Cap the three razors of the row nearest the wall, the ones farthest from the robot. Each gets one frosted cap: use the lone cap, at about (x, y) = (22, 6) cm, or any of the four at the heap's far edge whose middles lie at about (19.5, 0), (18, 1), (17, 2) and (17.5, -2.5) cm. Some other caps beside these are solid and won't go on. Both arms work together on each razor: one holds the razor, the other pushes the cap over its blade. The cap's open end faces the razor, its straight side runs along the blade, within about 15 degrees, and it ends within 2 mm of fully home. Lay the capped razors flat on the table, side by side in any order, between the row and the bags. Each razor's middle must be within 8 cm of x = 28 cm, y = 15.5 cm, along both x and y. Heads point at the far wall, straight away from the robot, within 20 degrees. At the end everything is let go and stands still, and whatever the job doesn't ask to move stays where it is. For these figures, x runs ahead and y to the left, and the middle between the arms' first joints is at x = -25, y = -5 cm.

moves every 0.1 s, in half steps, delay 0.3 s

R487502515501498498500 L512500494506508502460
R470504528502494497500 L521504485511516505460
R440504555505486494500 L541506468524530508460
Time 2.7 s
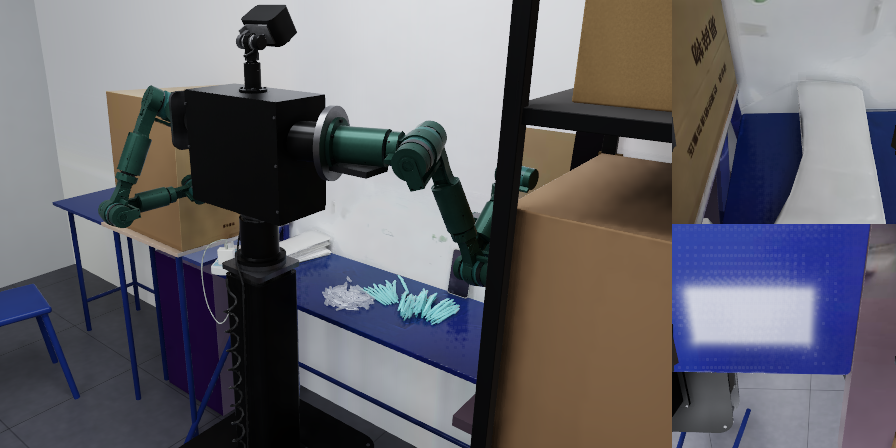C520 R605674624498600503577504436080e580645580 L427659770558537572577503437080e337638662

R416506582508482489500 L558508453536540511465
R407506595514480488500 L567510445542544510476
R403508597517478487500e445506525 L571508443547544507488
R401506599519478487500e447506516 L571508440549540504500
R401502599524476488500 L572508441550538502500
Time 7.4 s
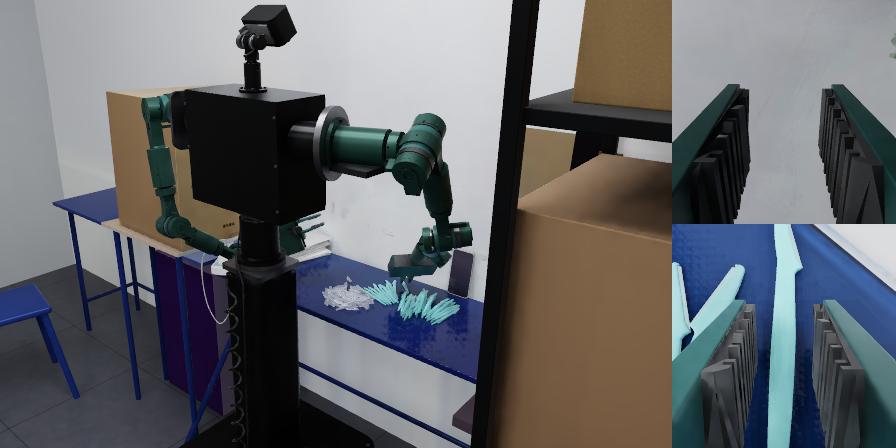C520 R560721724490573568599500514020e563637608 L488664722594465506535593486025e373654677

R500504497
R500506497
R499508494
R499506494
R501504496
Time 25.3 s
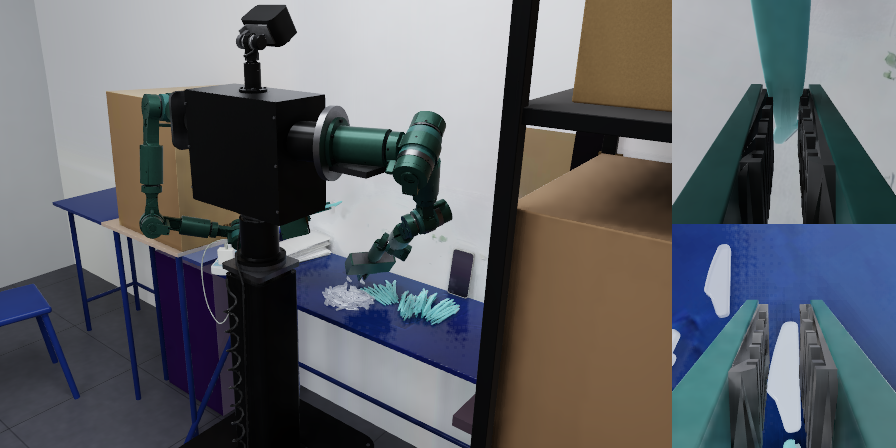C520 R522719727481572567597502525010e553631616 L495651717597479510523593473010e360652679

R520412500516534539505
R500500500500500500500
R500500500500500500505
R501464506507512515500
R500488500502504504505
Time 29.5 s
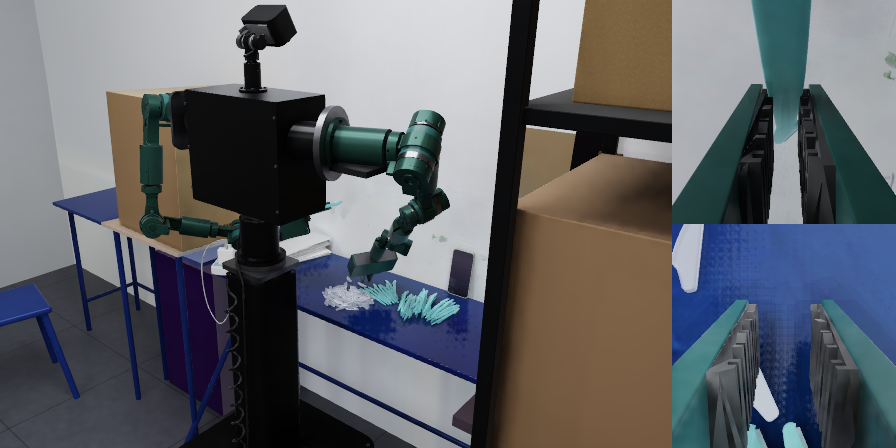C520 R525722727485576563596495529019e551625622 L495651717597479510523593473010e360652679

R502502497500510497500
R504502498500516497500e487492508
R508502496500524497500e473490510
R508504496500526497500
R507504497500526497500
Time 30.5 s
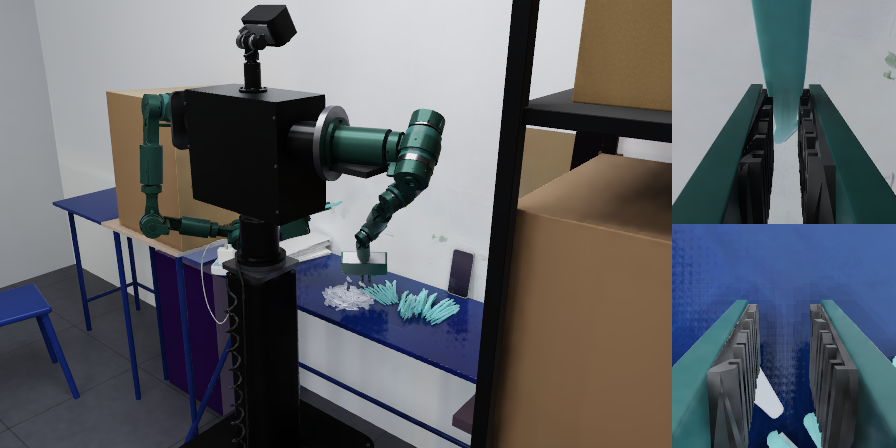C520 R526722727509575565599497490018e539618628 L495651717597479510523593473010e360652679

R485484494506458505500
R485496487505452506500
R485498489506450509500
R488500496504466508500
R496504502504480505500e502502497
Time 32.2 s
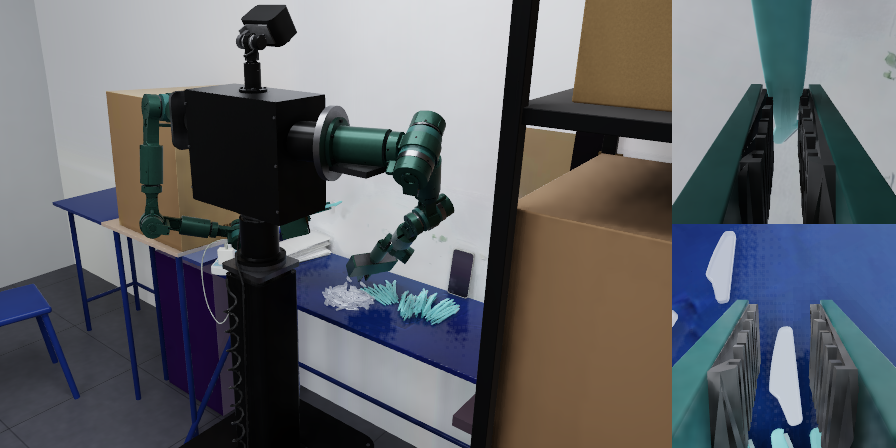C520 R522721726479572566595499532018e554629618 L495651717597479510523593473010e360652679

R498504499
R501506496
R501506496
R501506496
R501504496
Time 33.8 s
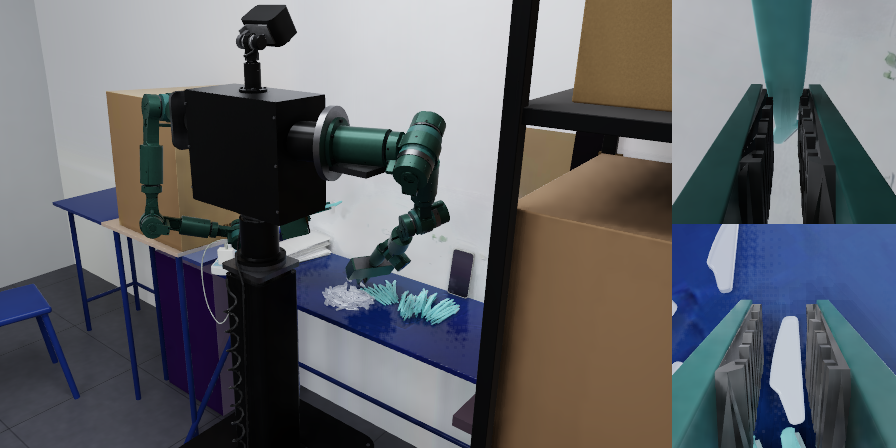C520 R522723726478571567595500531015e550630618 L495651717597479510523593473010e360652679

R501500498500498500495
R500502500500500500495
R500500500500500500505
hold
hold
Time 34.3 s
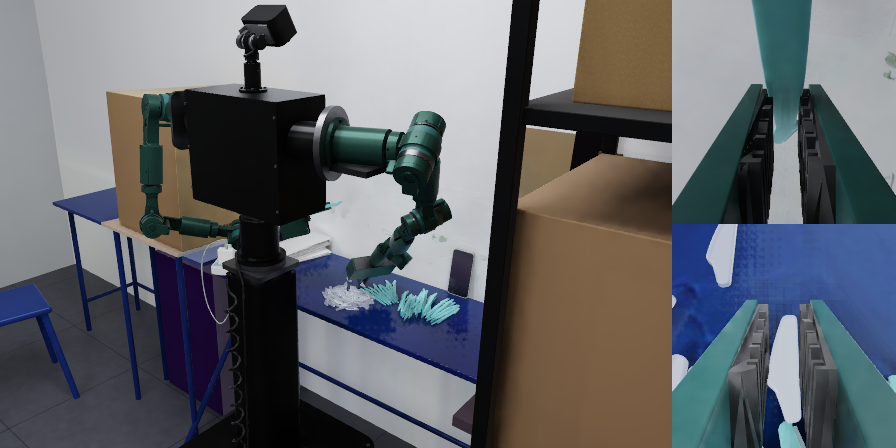C520 R522723725478572566595499532012e551630617 L495651717597479510523593473010e360652679

hold
hold
R498494503
R496486505
R505476504
R513468499502498501500
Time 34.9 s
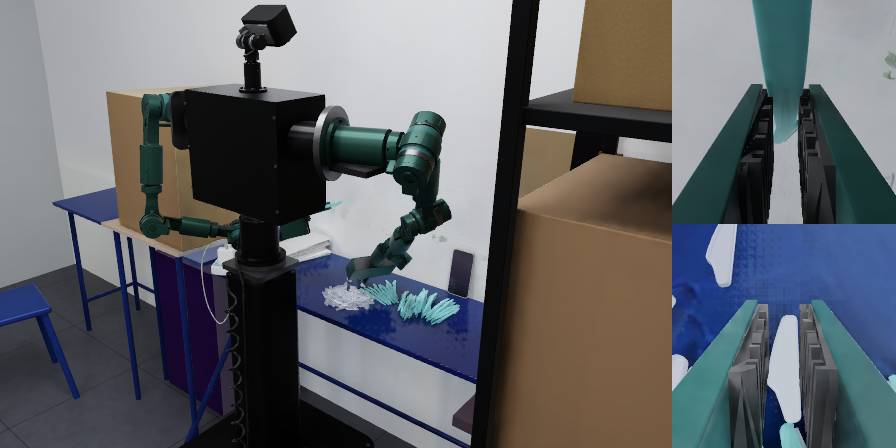C520 R522723725478572566595500531012e553630617 L495651717597479510523593473010e360652679

R527462487502500501500
R540460475502502501500
R537436483507514517500
R527412497511530540500
R518406506514534549500e532542429
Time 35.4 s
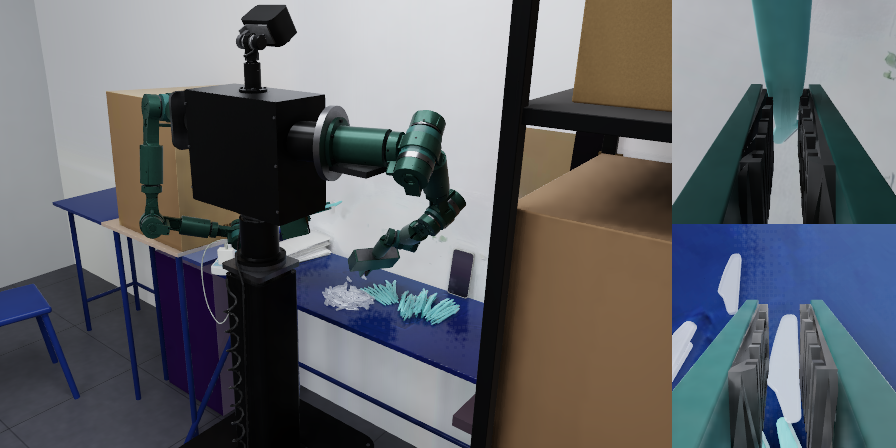C520 R524714724477571567595503530012e565629615 L495651717597479510523593473010e360652679

R512408511514536552500e503550431
R509412511513536554500 L506504495
R503410512515536555500 L513506489
R502408514513536557500 L524512478
R501410513515534555500 L535516469
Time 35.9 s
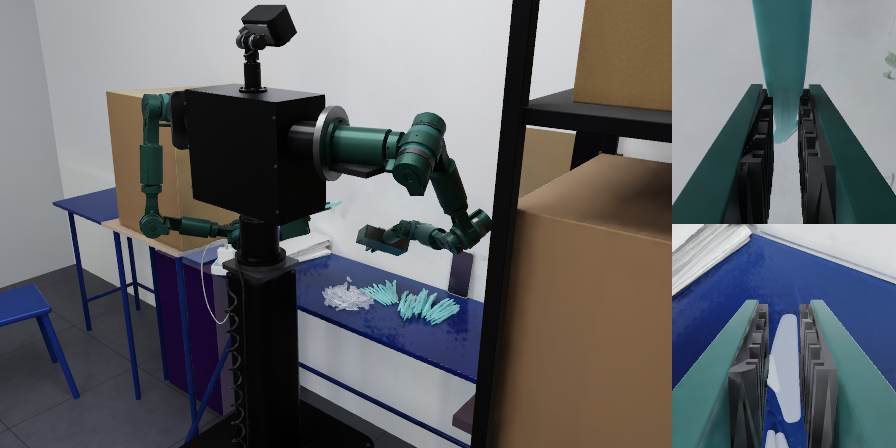C520 R529690725472551581591540505012e575637600 L495651717597479510523594473010e360652679

R501408516517534554500 L543516472e536504494
R501406516516534556500 L545518476e539506501
R493426520515530548500 L535512503
R488448523512524538500 L525504530499502502491
R481478506505512521500 L516502529
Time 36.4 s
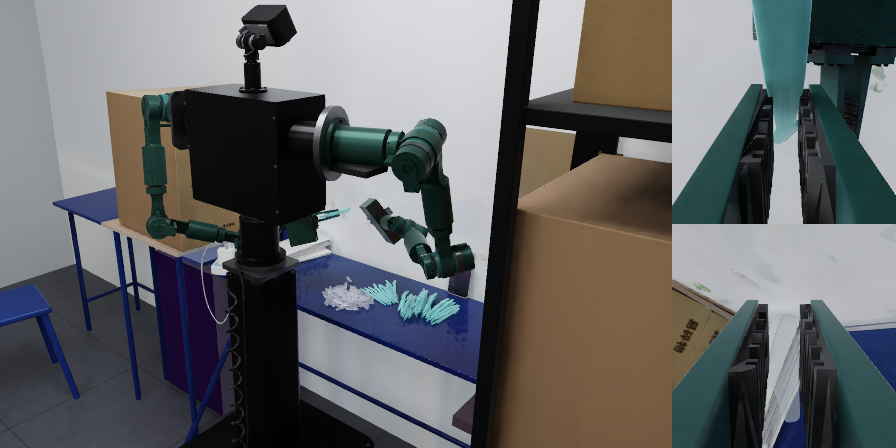C520 R530664730482525595556582489012e559648589 L503656711597480510522594474010e366653677

R478500486501502506500 L510502517
R487506488 L504500508
R495502496
hold
hold
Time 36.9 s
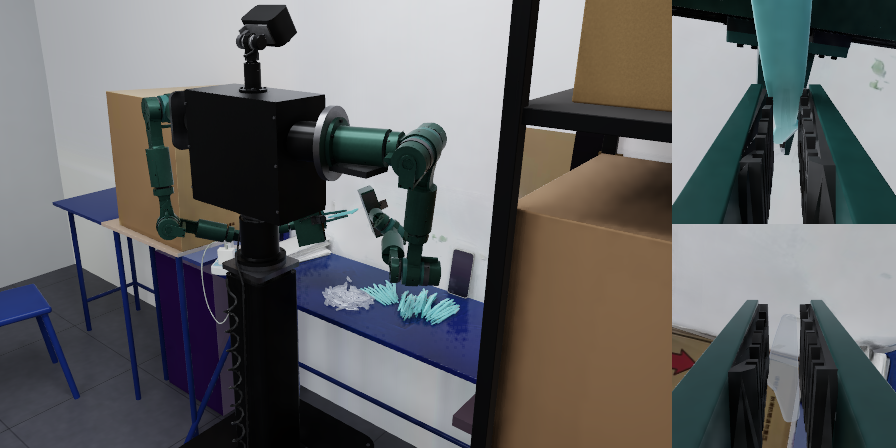C520 R526655731491515598534593489012e540650587 L509657715598480509522594473010e372654682

L502498501
L504498505
L503498507
L503496507
hold
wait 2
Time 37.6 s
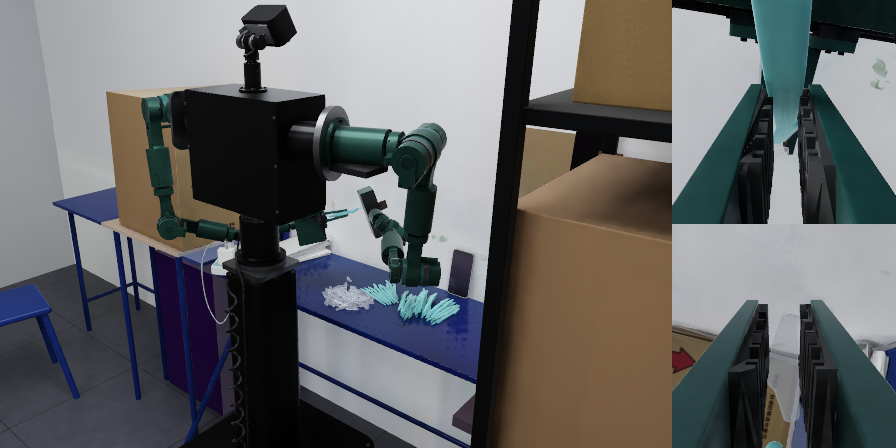C520 R526655731491515598534593489012e540650586 L509656716598480509522594472010e372654682

hold
L502500501
L502500504
L504500508
L506502509
L504502508
L504500508
L504500508
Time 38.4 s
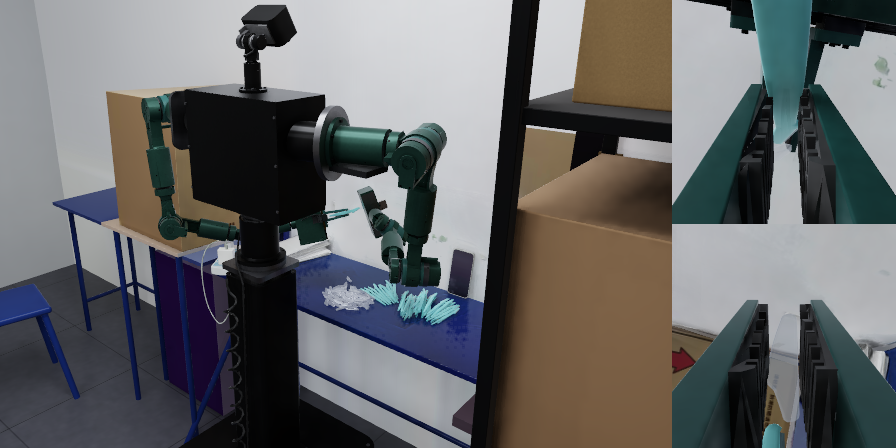C520 R526655731491515598534593489012e540650586 L510656717598480509522594472010e373654683

L504500505
L502500504
hold
hold
hold
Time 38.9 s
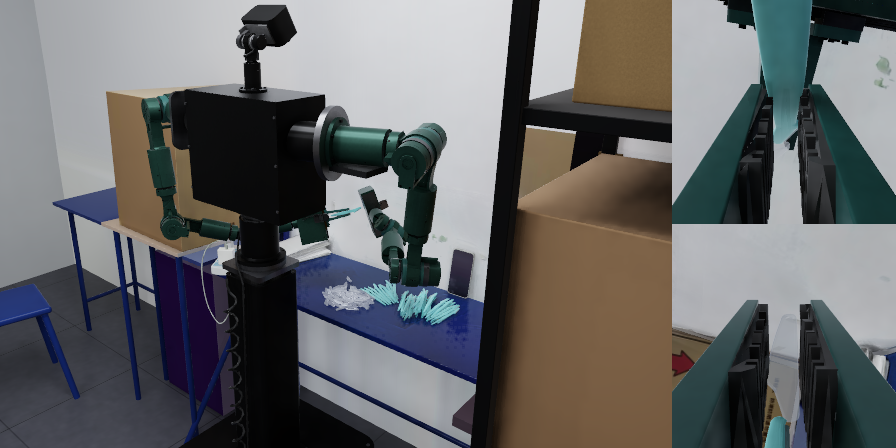C520 R527654731492514599535593489012e540650587 L511656718598480508522594473010e374655685

L499500504
L499500504
L501502506
L501502508
L500500507
L499500504
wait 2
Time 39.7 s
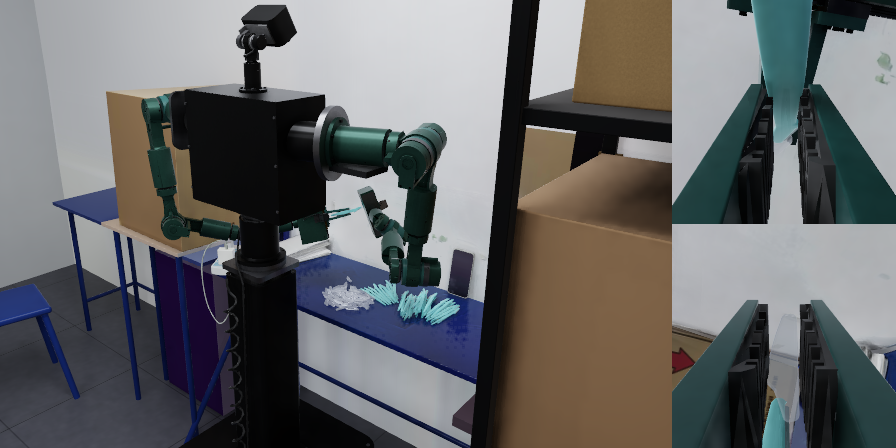C520 R526655731491515598535593489012e540650586 L511656719598480509522594472010e374655686

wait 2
R496500495
R490500490
R488502486
R485502484
R485502484
R486504482
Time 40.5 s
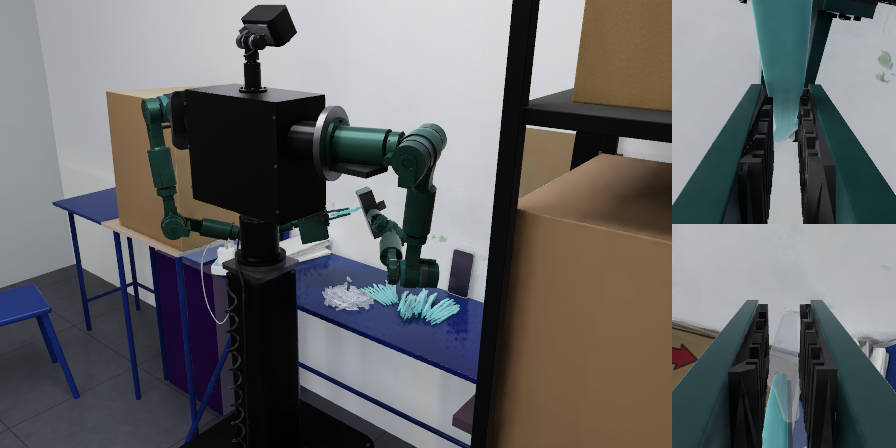C520 R525655730491515598534593489012e538651585 L511656720598480509522594472010e374655686

R486504482
R483504483
R489502487
R491504491
R494504495
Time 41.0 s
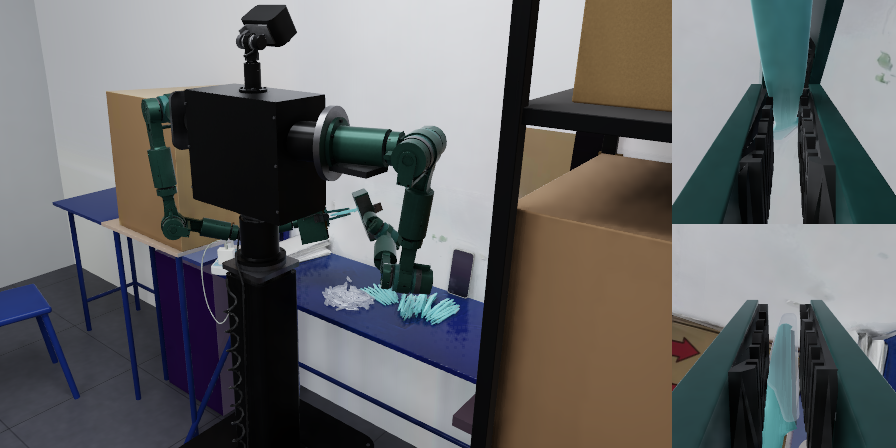C520 R522655725492515599535593489012e534652581 L511656719598480508522594472010e374655686

R497502498
R496502499
R496502499
R496502499
R496502499
R496500499
R496502499
R496502499
R496500499
R496502499
R497502498
R497502498
R496502499
R496502499500500500516
R496502499500500500516
R497500500500500500508
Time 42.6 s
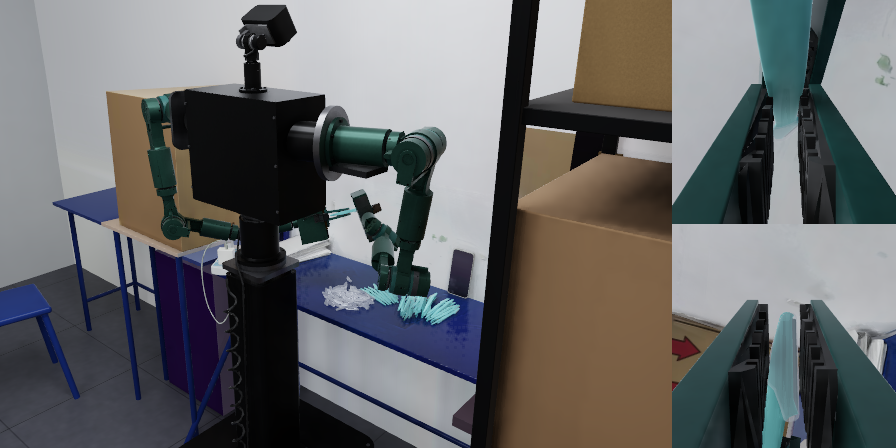C520 R521655724492514599535593489012e533652579 L511656719598479508522594473010e374655686

hold
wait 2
R508500481
R517498466
R532526452492496484500
R547552442485492467500
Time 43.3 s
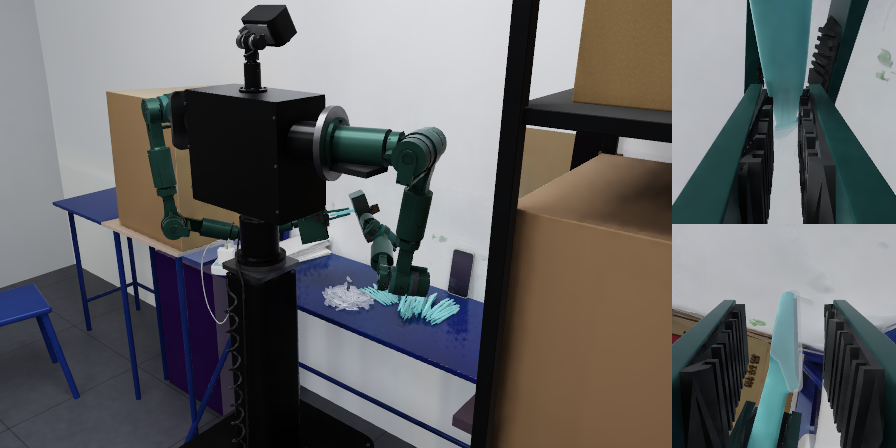C520 R520655723491514599535593489027e533652578 L511657720598480509522594472010e374655686

R550576462480486453500 L499506504505498504491
R547594482475484445500 L500514510511496508491
R547598492472482443500 L498532523523492519491
R547600497471482445500 L494548535534488527491
R550600499471482445500 L492562546543486536491
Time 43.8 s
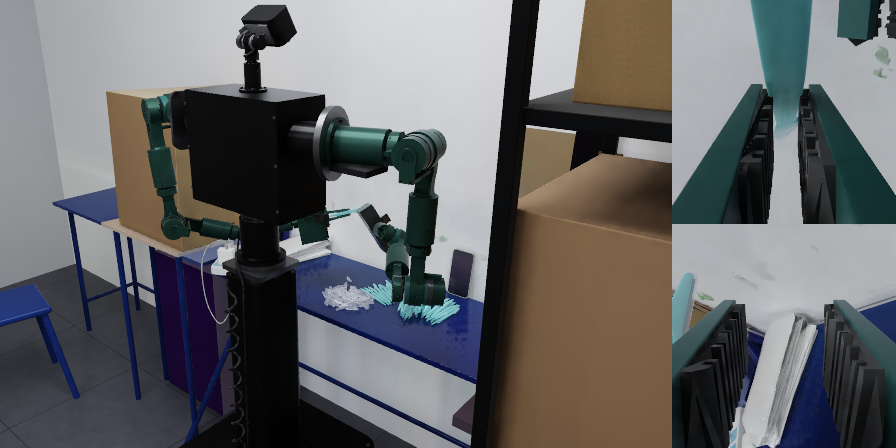C520 R529668712490529595559579482027e542654571 L511658721598482509520595475010e374655686

R549600501470480446500 L491568550547486541491
R550600502469478448500 L489568553548486542491
R549600501467476449500 L487568555550488544491
R541592505473480458500 L488568558549490545491
R532584511479484468500 L489566559546492546491
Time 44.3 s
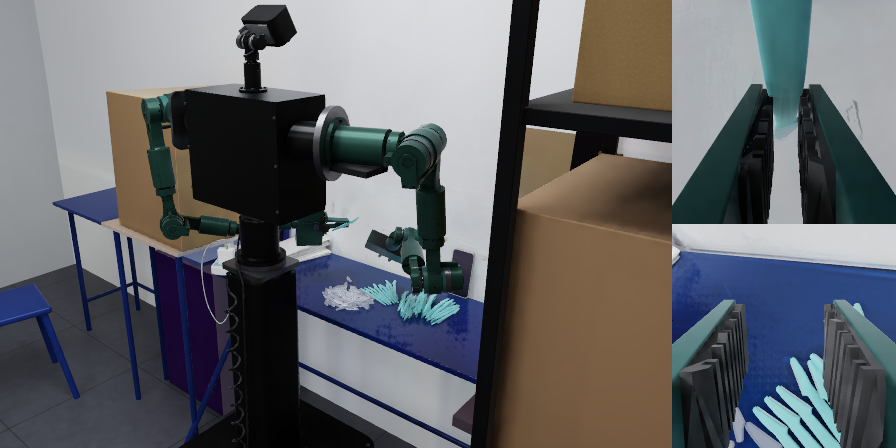C520 R542696711497559581593531481027e553652580 L510673732598508519490599513010e373655688

R513558512489492485500 L488564558545494547491
R502530514 L487564559545496550491
R500514507 L485566561543498550491
L487566562541498552491
L487568559539500553491
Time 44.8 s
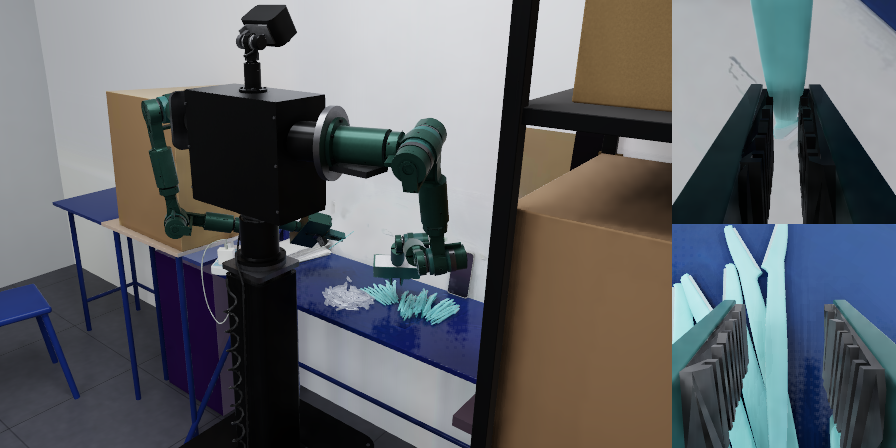C520 R551718712506573568600500491027e557647593 L506692747585537536448569550010e375655697

L488570558536502553491
L490572547528502547491
L494572535522502538491
L499554514512502518491
L502534501
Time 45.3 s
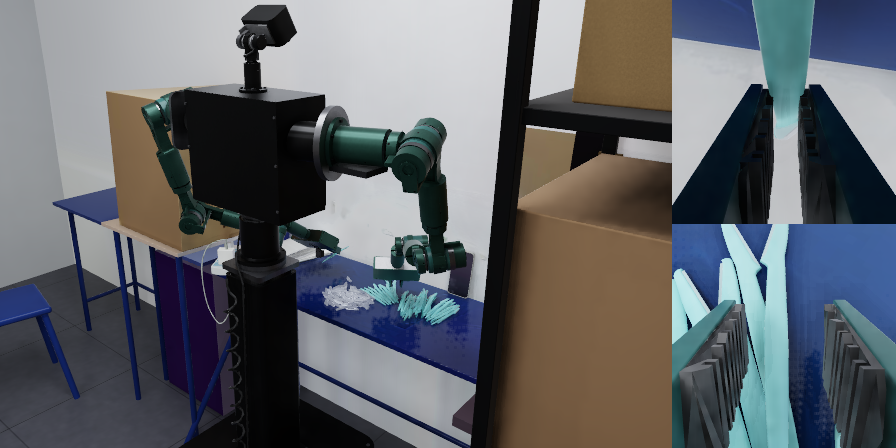C520 R551720713506574568600500491027e557646594 L501712763561558554427514567010e387653710

L501520498
L503510500
L502504501
hold
hold
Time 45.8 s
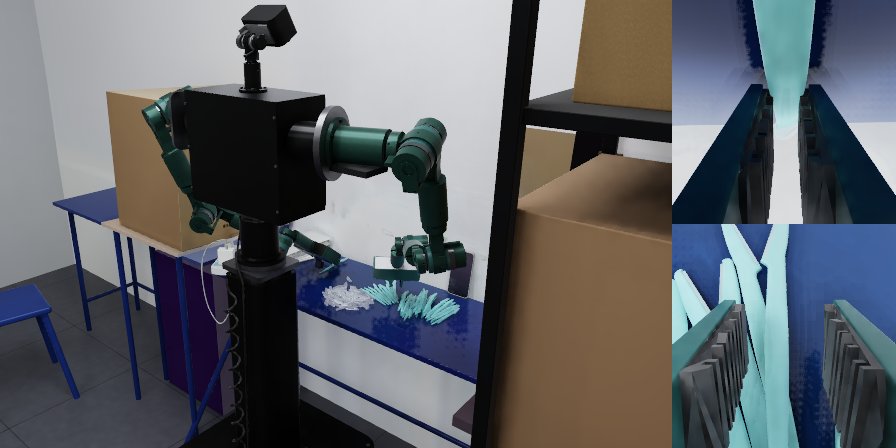C520 R551720713506573568600500491027e557646594 L501723766554561558427499568010e395652710

hold
R498504503500500500495 L500500500500500500514
R495508506500500500495 L500500500500500500509
R496508505500500500494
R498508503500500500495
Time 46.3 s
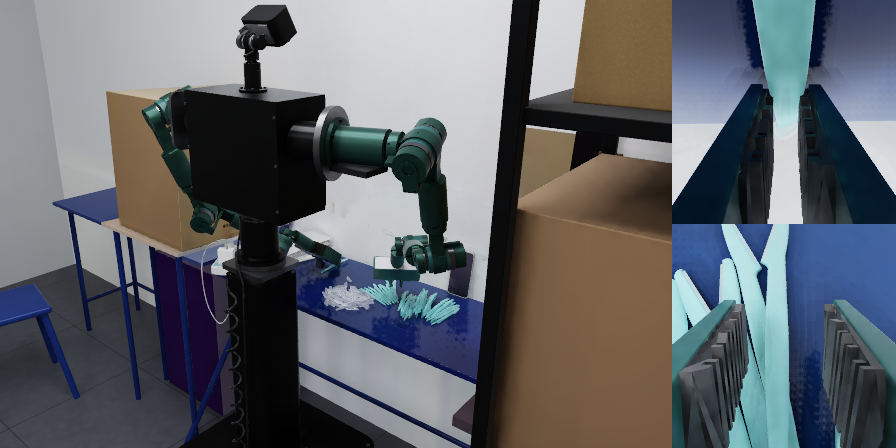C520 R551720713506573568600500491026e557646594 L501723767554561558427499568012e396652710

R498506503
R499504502
R500504500
R502504501
hold
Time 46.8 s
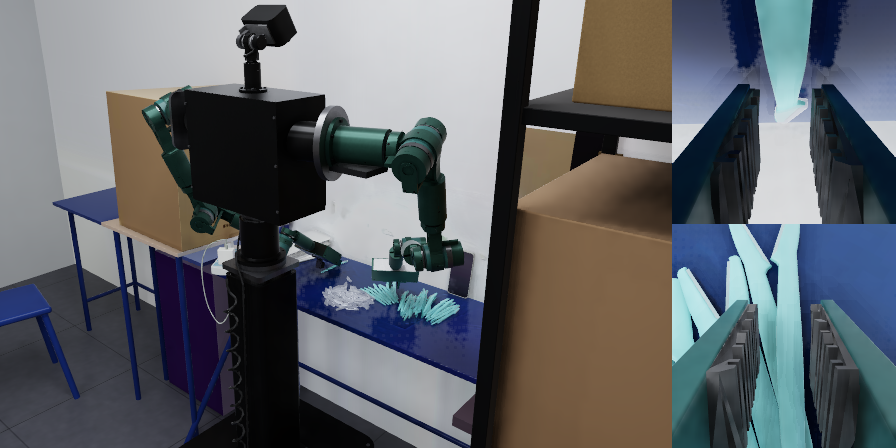C520 R550722714506573568600500491019e556645596 L501723767554561558427499568019e396652710

hold
hold
hold
hold
R498500499500500500495 L496488495
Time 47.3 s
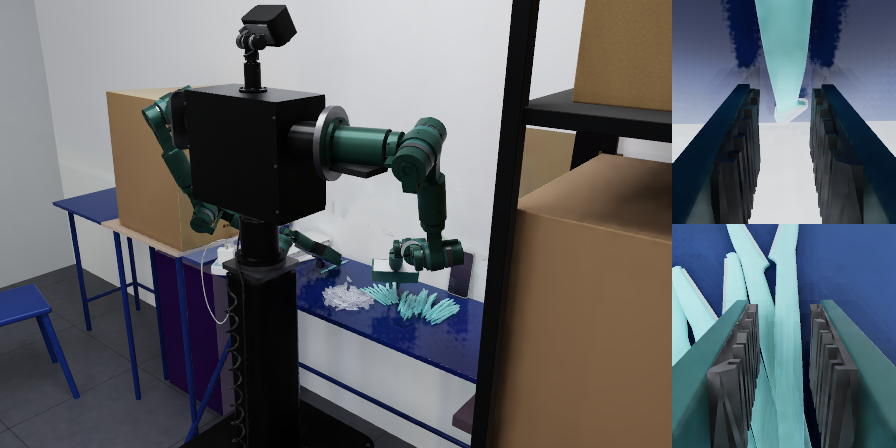C520 R550722714506573568600500491019e556645596 L501723767554561558427499568019e396652710

R500500500500500500495 L493474493
R500500500500500500492 L488456489
R500498500500500500493 L485442484
R500500500500500500495 L487458488
R500500500500500500495 L492476494
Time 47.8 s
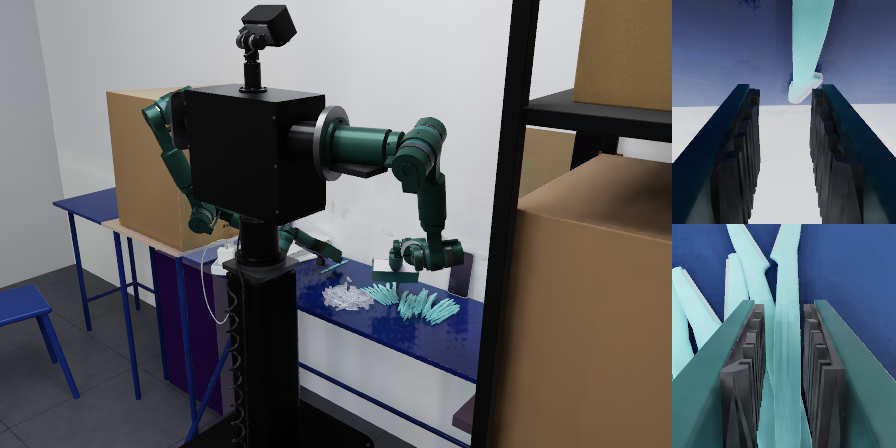C520 R550722714506573568600500491012e555645596 L501718764555561558428500569019e394652710

R500500500500500500495 L496488499
R500500500500500500505
hold
hold
hold
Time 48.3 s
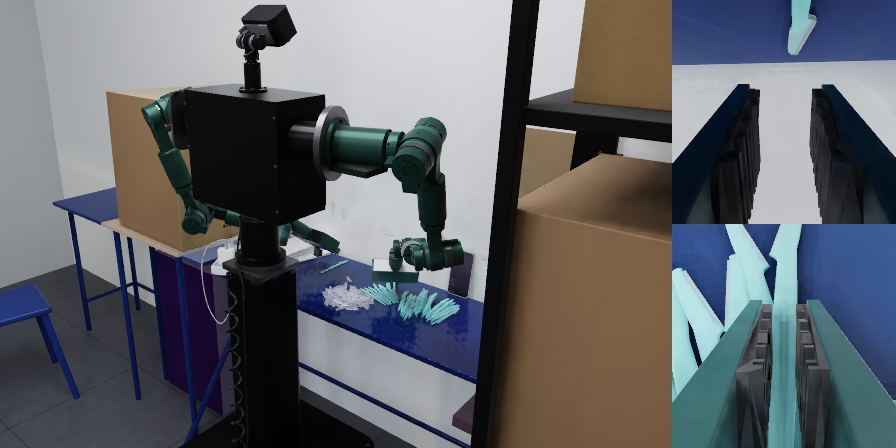C520 R550722714506573568600500491009e555645596 L499710762555561557427500569019e389653709

hold
R500482503 L500492490495500494507
R501464506 L500486483488502486507
R480428500511508513500 L498470469473506473500
R459400492521514525500 L497456456462506460500
R442404485529518538500 L496452448458506455500
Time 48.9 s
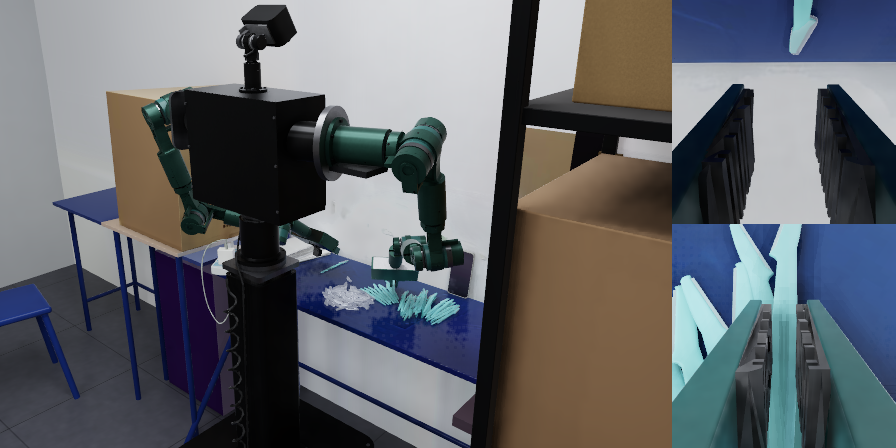C520 R550719715506573568600500492009e555646595 L499709761557561556428504569024e387653709

R433414484533522546500 L494452446457508454500
R430420481534522549500 L494450446458508452500
R430420484533520551500 L493448448460508454500
R432420485531520552500 L494448446457508454500e452494488
R433420486531522552500e419502449 L497446446457508454500
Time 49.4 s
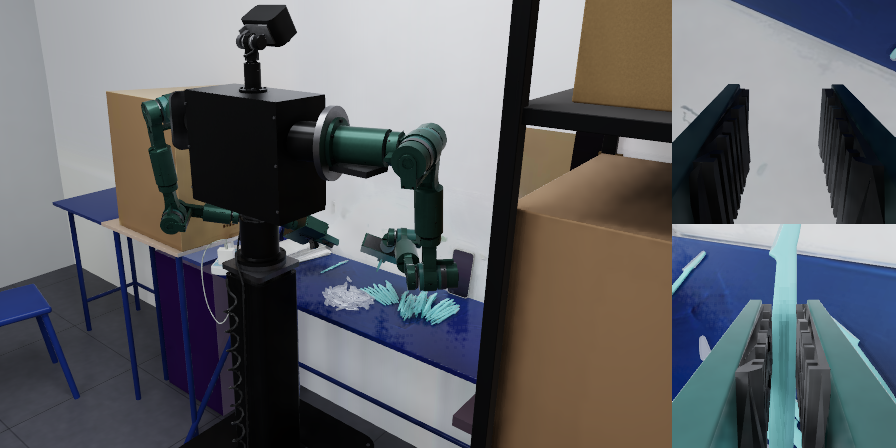C520 R536694713497555584592534480009e548652580 L499696749582549530444555562025e369653709

R435420485531522552500 L494448446457508454500
R437420484530520554500 L494446446458508452500
R443428491526516546500 L496446448458508452500
R445434497522514538500 L496444448455508453500
R460456508512508521500 L496444448455508453500
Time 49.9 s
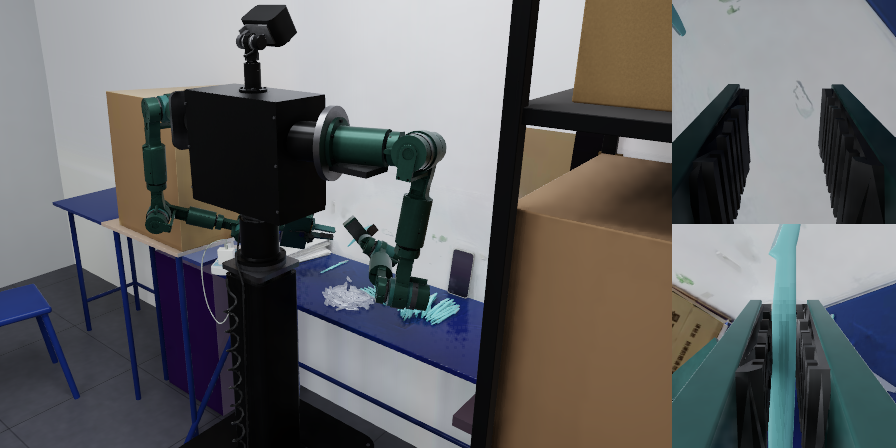C520 R518672709496524597559579483010e529653566 L498681734598515510483593534025e359652704

R473478517 L496444448458508452500
R487492511 L520448462468506462500
R498498503 L543452474477504474500e564510472
L543468489488502486500e548506481
L536482499
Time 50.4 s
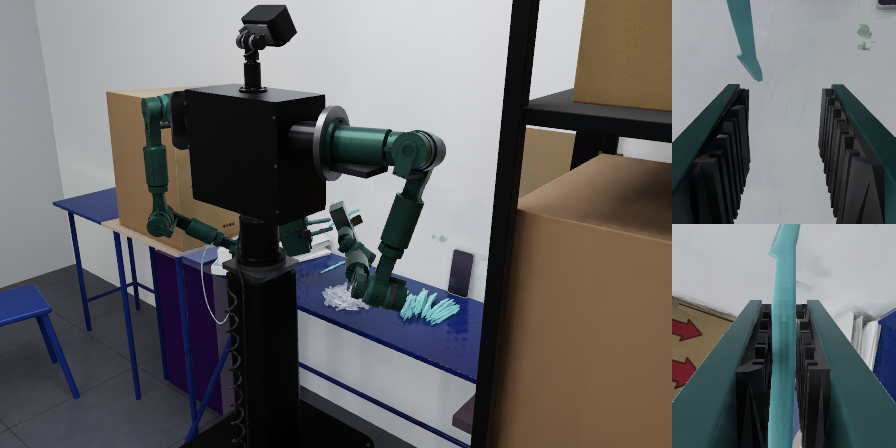C520 R507659710500510600537592491010e517651565 L497667720596474505526596494025e364654697

L519492501
L503496500
L500500500
hold
hold
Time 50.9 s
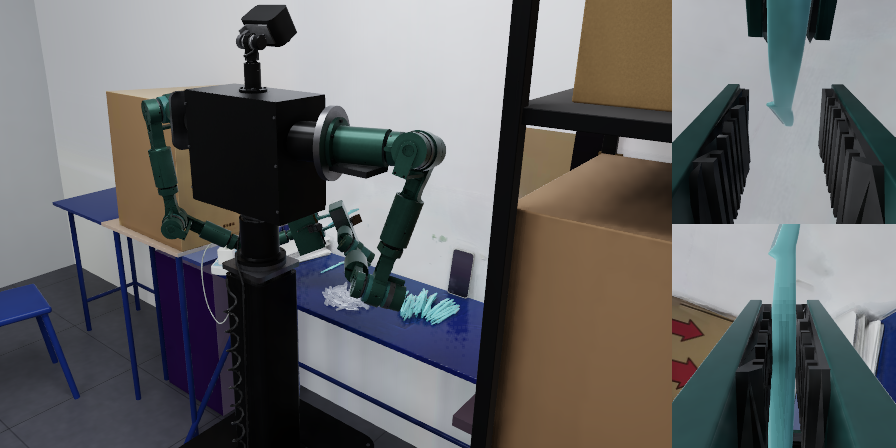C520 R507659711500510600537592491009e517650565 L505660718594465506535592486025e374655695

hold
hold
L510494500
L520490497502502501500
L520490497
L516492499503504500500
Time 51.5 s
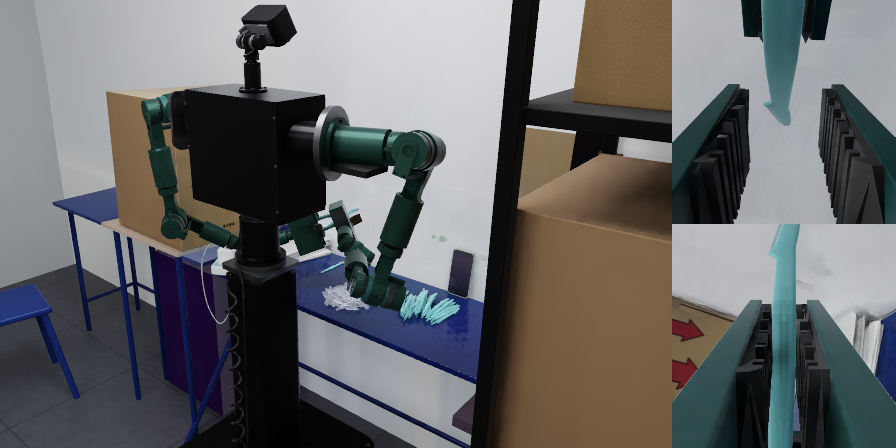C520 R507659711500510600537592491009e517650565 L505661718594466506535593486025e374655695

L508496499
hold
hold
hold
L500500500500500500492
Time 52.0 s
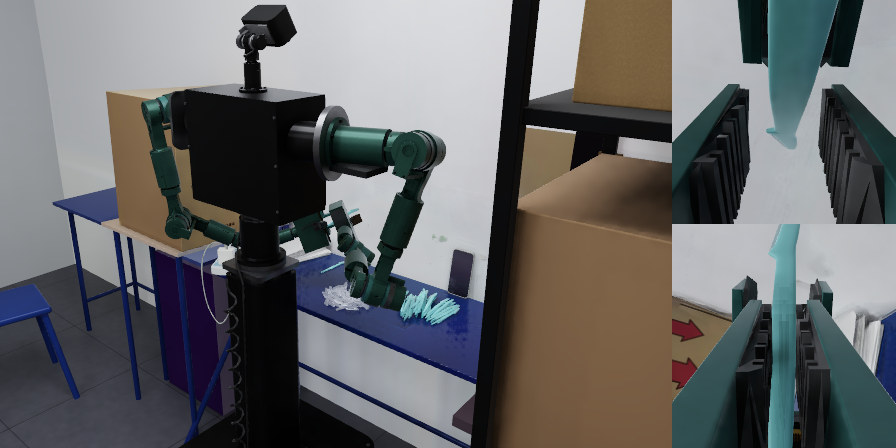C520 R507659711500510600537592491009e517650565 L510658717594465503535593486025e377655696

L500500500500500500492
L500500500500500500486
L500500500500500500488
L500500500500500500491
L500500500497500500492
L500500500497500500495
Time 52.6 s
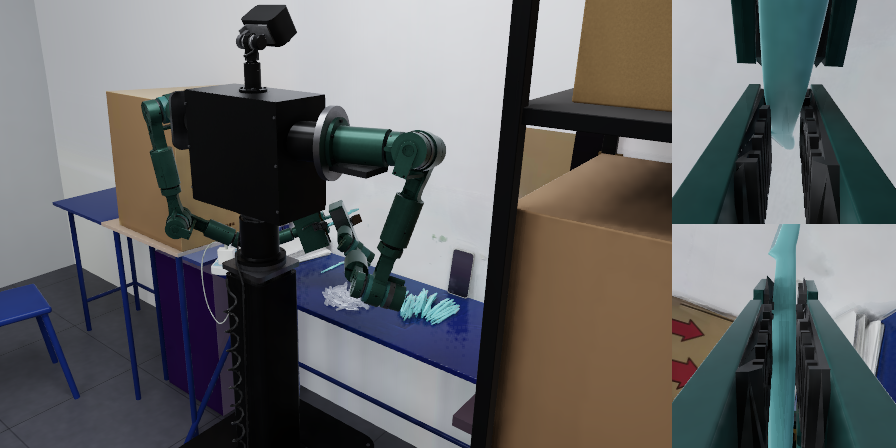C520 R507659711500510600537593491009e517650565 L510658717594465503535593487011e377655696

L500500500500500500495
hold
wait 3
R500500500500500500518
R498500499500500500518
R498500499499500502510
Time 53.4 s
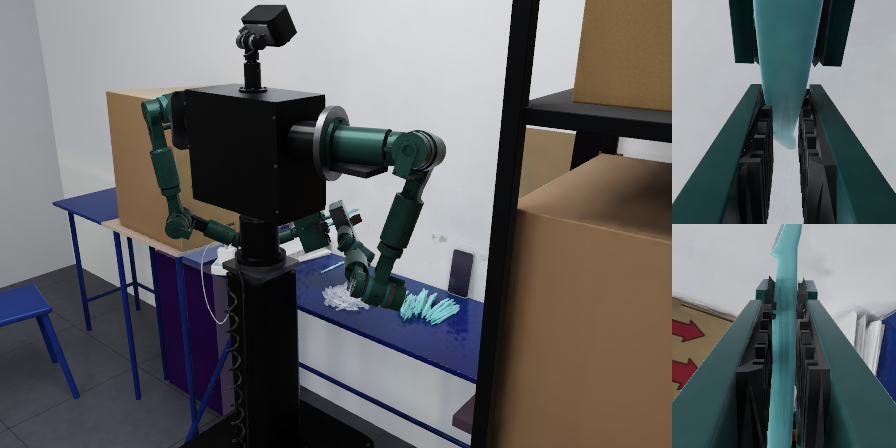C520 R507658711500510600537593491009e517650565 L510658717594466503535593487010e377655696

hold
hold
hold
R507498483
R517498466
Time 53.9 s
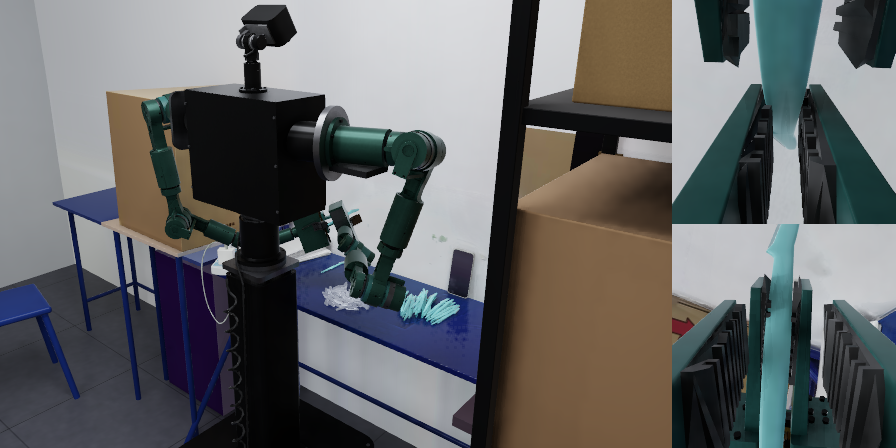C520 R507659711500510599538592490027e517651564 L510658717594466503535593486010e377655696

R524520456493494485500
R528538451488486472500
R520558480480480459500 L493496503
R510574510475476450500 L486494502
R511578523475474450500 L470490501499498502491
R511578525475474450500 L457486501
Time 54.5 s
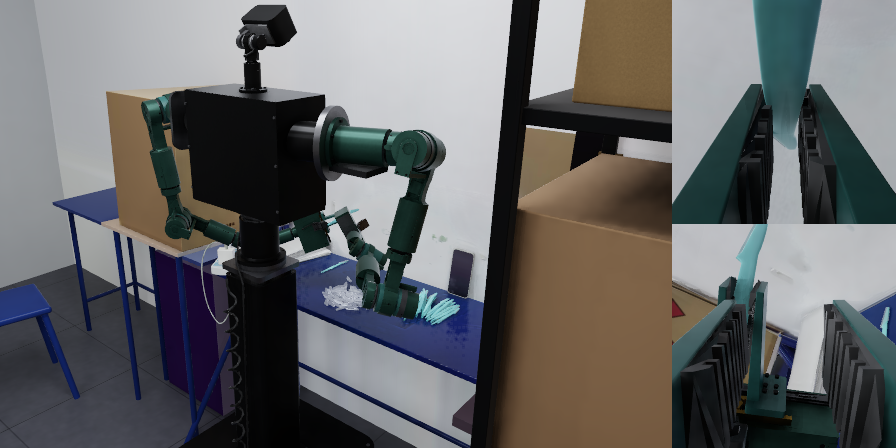C520 R512664702495517598552585488027e524653558 L509658717594465503535593486010e376655696

R512576528473474448500 L456488503497498500491
R512576528473472448500 L459490502
R515576528474472451500 L473492500
R516576529474472451500 L484496501
R515576528474470451500 L492498501
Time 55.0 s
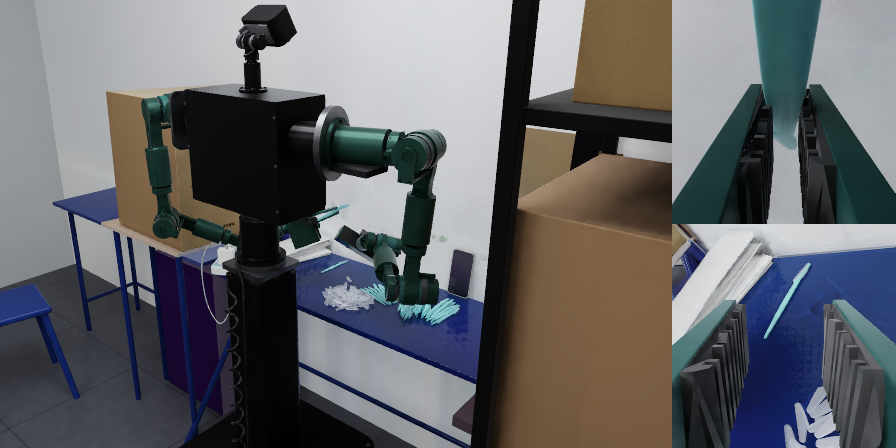C520 R514686708487546588588546489027e537653572 L500654718594465505535593486010e367654694

R513578529472470453500
R509572529477476464500
R503566530483482475500
R499546522491492489500
R498524513
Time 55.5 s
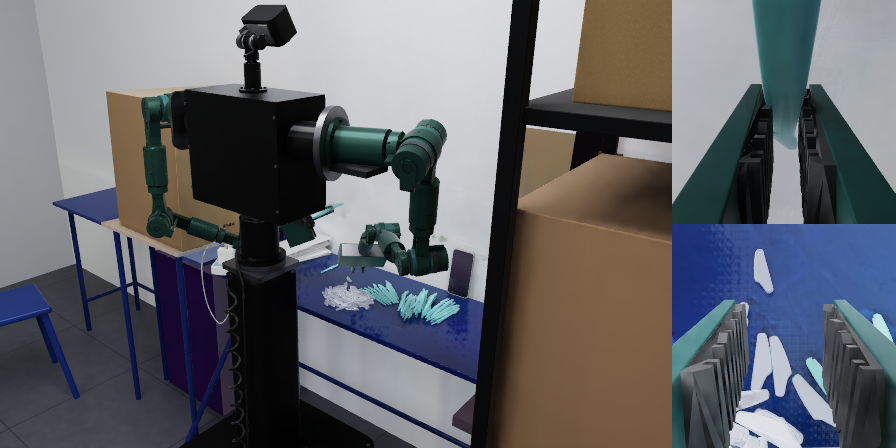C520 R519709715492572569600502509027e546647594 L497653718594465505535593486010e363654694

R496512505
hold
hold
hold
hold
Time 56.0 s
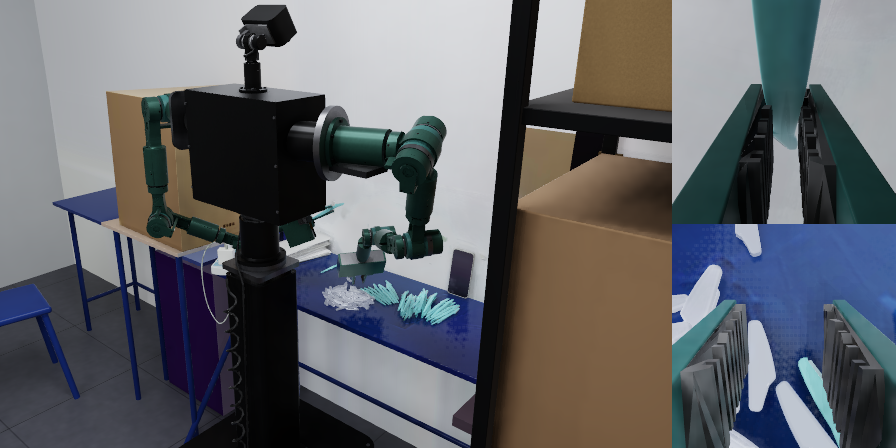C520 R519719718495577563599495514027e544641605 L497653718594465505535593486010e363654694

R502504504500496500495
R504510508501492498495
R504510508501494498494
R504510505500496500500
R502506504
R500506503
R499506502
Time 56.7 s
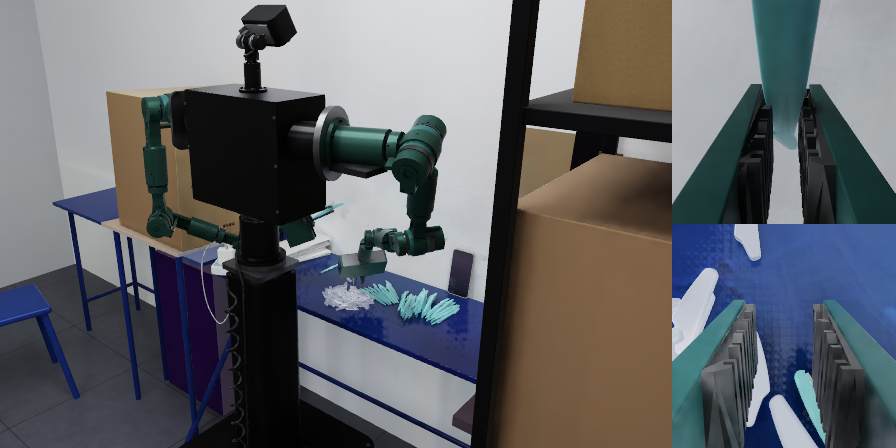C520 R519720719492577564598494518020e545639607 L497653718594465505535593486010e363654694

R500504500
R501504498e512496504
R500506497e512496504
R500504503500496500500
R501502506
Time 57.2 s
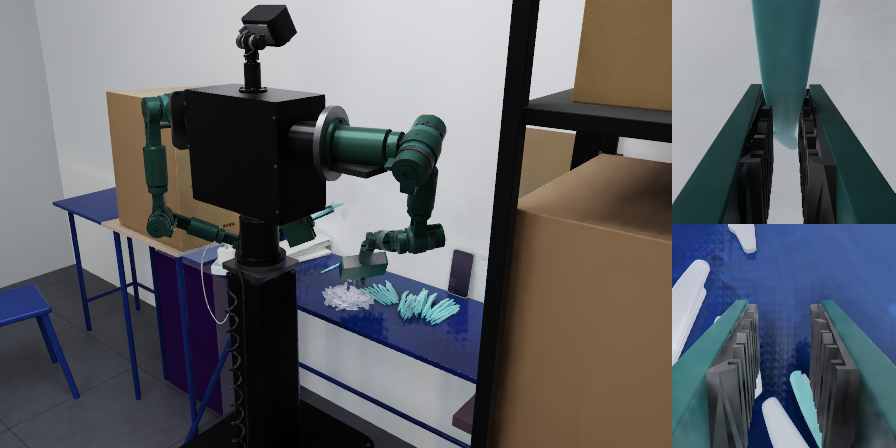C520 R519722719492577564598494519019e546638609 L497653718594465505535593486010e363654694

R501502513500496500500
R500502517500494500500
R504500518500494500500
R510502517500492500500
R514502515500494500500
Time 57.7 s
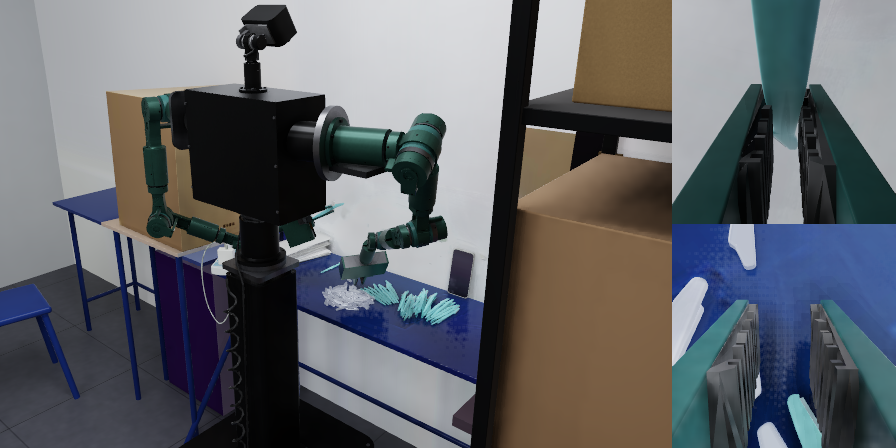C520 R519722722489576564597495522019e547635612 L497653718594465505535593486010e363654694

R516502512500496500500
R513502509500494500500
R511502508
R504490508
R499476509
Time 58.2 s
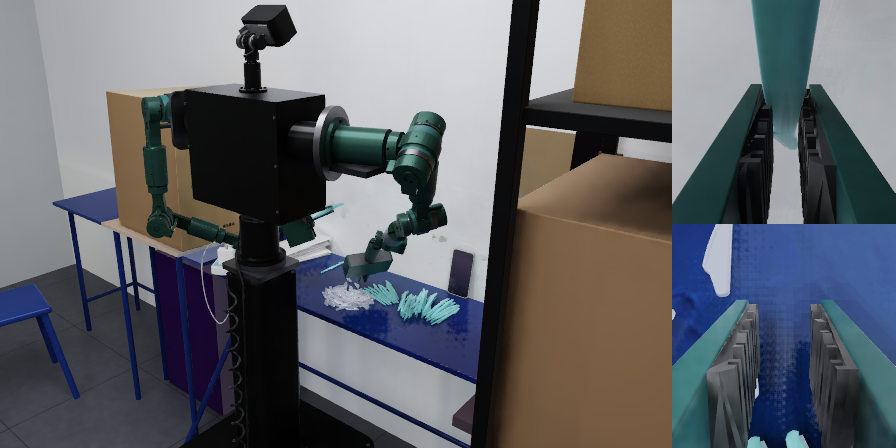C520 R522722727486575564596495528019e548630618 L497653718594465505535593486010e363654694

R487468493505498506500
R476462482511500515500
R486494485506500509500
R496520499
R496512505
